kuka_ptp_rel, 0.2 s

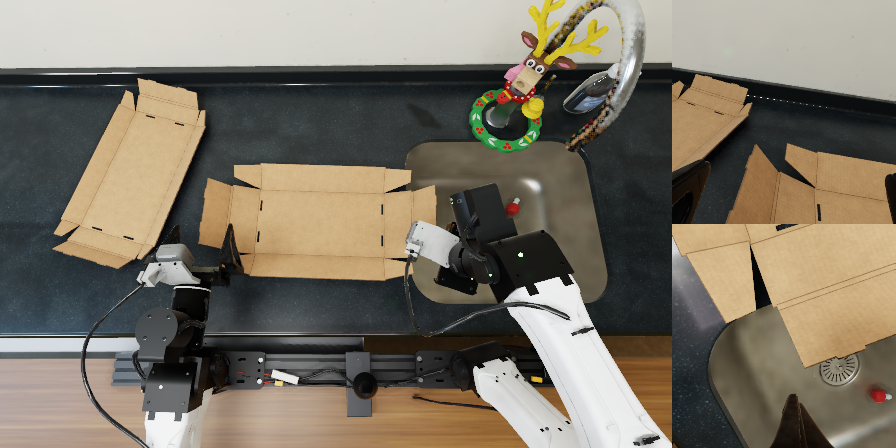R joints 15 65 52 -66 -2 -57, 201 -193 126, 18 7 -98, 94 -32 14, 0. L joints -2 1 1 -4 0 -4, 243 241 168, 100 -4 -8, -3 -100 7, 96. Camera 90 1 780, 26 1 -96, 0 -100 -1

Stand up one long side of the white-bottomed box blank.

R: PTP_REL {A1 1.06, A2 4.68, A3 3.13, A4 -4.19, A5 0.46, A6 -4.23}
